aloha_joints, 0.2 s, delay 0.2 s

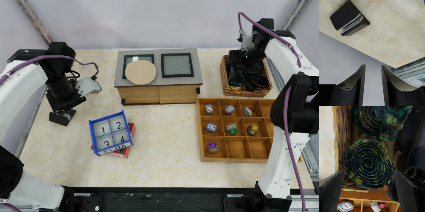R joints -4 129 118 -55 -4 -8, 507 -339 88, 39 4 -92, 8 -100 -1, 76. L joints -3 95 84 -74 -12 54, 300 349 162, 9 19 -98, -83 -52 -18, 25. Camera -5 -5 709, 50 2 -87, 0 -100 -2
[-0.052, 1.657, 1.473, -1.298, -0.201, 0.941, 0.29, -0.070, 2.258, 2.055, -0.958, -0.062, -0.147, 0.87]

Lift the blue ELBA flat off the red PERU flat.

[-0.090, 1.524, 1.324, -1.156, -0.129, 0.516, 0.30, -0.062, 2.278, 2.173, -1.082, -0.061, -0.152, 0.87]
